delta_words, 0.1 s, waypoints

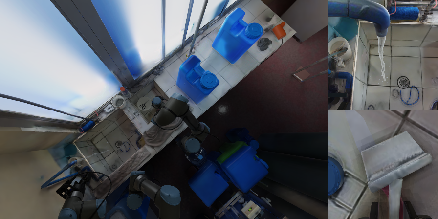R -76 1545 306, 0 100 0, 95 0 -32, 30. L -527 952 -264, -33 88 34, 73 1 68, 88. Camera 1378, 0 98 18, 100 0 0

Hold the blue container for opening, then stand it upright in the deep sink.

R up 16 ccw 1 close 1
